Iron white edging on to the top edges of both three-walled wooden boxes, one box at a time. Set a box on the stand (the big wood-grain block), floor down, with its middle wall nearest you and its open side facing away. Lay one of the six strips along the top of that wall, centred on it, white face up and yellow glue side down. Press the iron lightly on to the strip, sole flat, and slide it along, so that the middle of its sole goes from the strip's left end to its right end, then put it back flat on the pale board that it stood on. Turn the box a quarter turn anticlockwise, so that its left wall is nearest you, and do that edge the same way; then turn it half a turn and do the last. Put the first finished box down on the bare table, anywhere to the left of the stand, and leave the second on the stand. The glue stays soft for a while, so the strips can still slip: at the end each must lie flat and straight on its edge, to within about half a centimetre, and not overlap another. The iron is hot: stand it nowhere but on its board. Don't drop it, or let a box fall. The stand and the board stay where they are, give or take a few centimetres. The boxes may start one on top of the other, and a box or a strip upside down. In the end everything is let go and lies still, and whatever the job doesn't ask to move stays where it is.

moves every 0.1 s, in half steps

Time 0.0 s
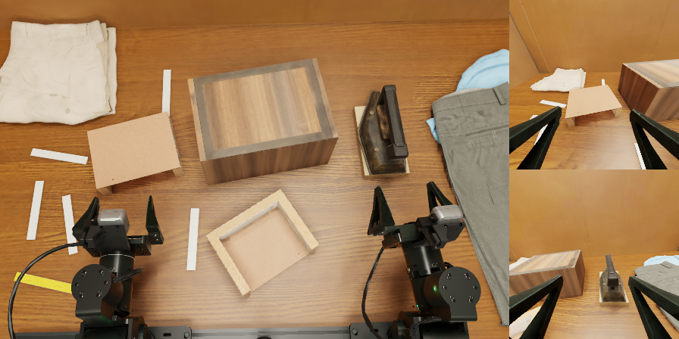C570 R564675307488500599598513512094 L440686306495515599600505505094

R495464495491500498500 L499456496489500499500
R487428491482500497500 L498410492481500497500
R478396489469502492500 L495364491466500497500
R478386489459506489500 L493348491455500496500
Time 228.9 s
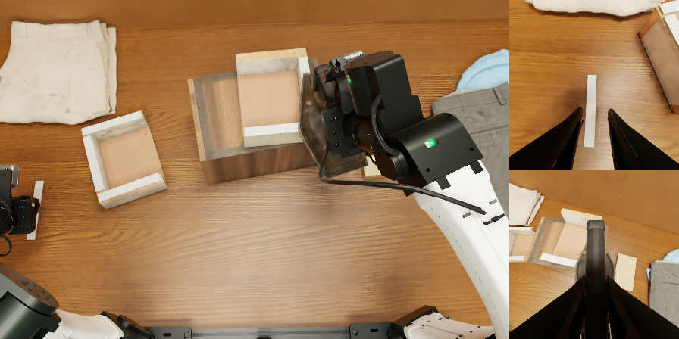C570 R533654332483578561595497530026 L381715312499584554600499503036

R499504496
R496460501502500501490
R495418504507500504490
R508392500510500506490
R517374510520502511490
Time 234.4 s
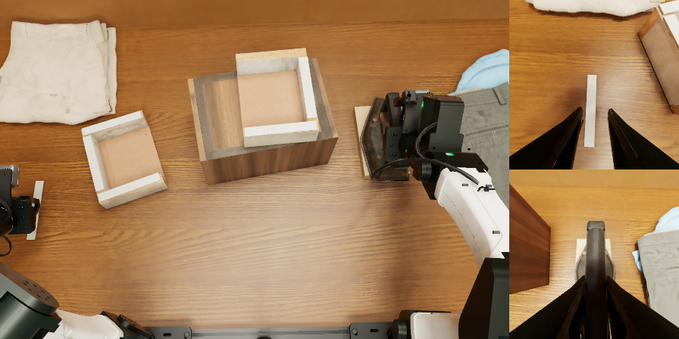C570 R572698344498578563600500503026 L381715312499584554600499503036

R500526484491500498490
R500524484491500498490
R500524485492500500490
R499524488492498500490
R499522488492498500490
R500514494492498500529
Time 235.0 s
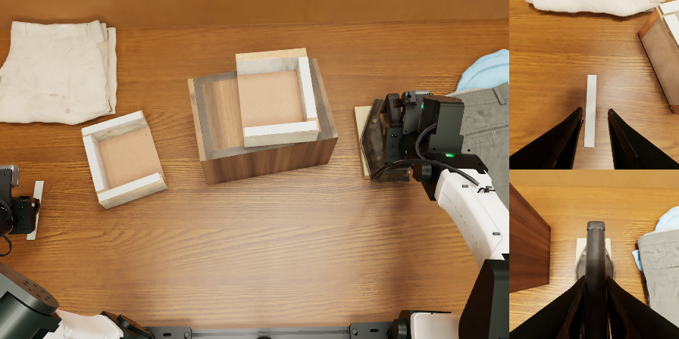C570 R572698343498578562600500504029 L381715312499584554600499503036

R499506498491500498529
R499502504494500500522
R501490518
R502428531515502500500
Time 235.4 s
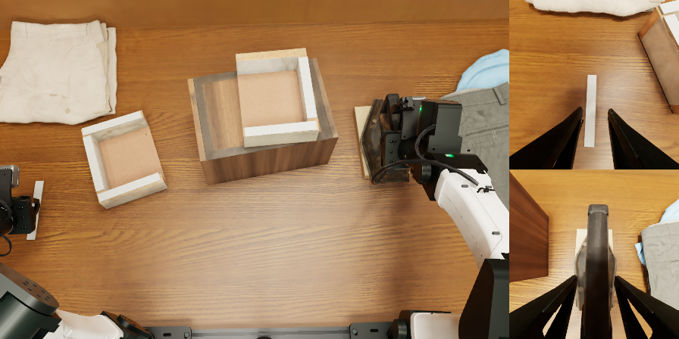C570 R572701339498582557600499505054 L381715312499584554600499503036

R503366541523502502500
R494332531527496501500
R483322515530490502500
R444358507517468501500
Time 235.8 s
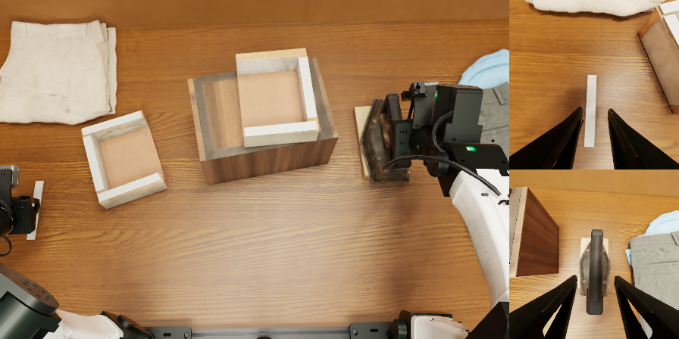C570 R571683338497581559600498508054 L381715312499584554600499503036

R408382520507446504500
R380382530507428504500
R369380530508422506500
R366384527510418507500
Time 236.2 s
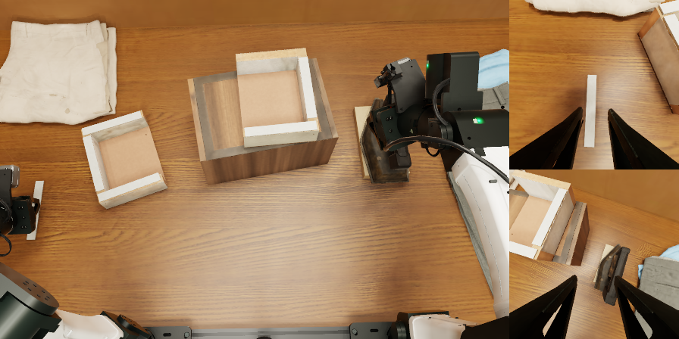C570 R554668338477583551591500542054 L381715312499584554600499503036

R366388525513416509500
R368412518513416509500
R369432514513416509500
R374464509513416511500
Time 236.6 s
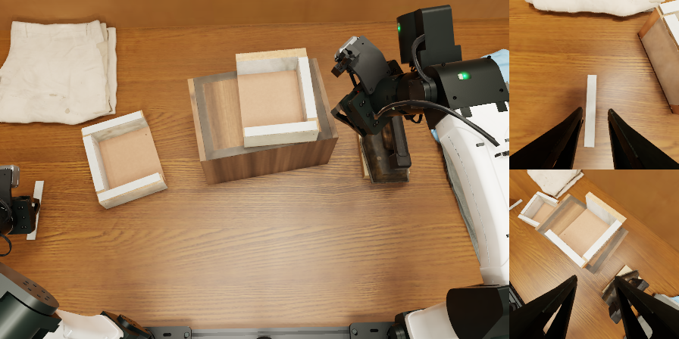C570 R535658338456583536565502576054 L381715312499584554600499503036

R376484508514416513500
R378504501514416513505
R377512499516416512505
R384514495516420514500
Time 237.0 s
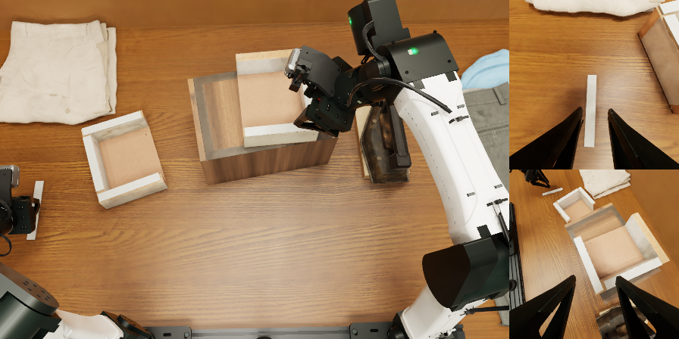C570 R518663337443581514527502596058 L381715312499584554600499503036

R391512497514424515500
R417518494508440512500
R438526493503454512500
R460514497503472510500
